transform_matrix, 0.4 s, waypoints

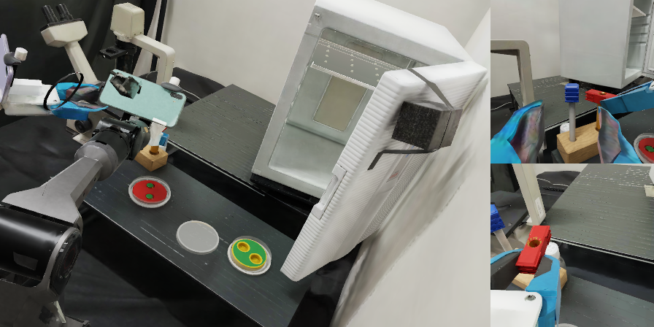R 429 -136 253, 86 22 -46, 24 -97 -2, 24. L 391 -7 295, 79 -61 3, -61 -79 -1, 45. Camera -268 -525 775, 81 18 -56, 39 -87 29
right matrix: 0.451 0.237 0.860 0.429 0.093 -0.971 0.218 -0.136 0.887 -0.018 -0.461 0.253; gripper: 0.024
left matrix: -0.032 -0.614 0.789 0.391 0.012 -0.789 -0.614 -0.007 0.999 -0.010 0.032 0.295; gripper: 0.045

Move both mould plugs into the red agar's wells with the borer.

right matrix: 0.455 0.238 0.858 0.428 0.094 -0.971 0.219 -0.137 0.886 -0.019 -0.464 0.234; gripper: 0.000
left matrix: -0.032 -0.614 0.789 0.391 0.013 -0.789 -0.614 -0.007 0.999 -0.010 0.033 0.296
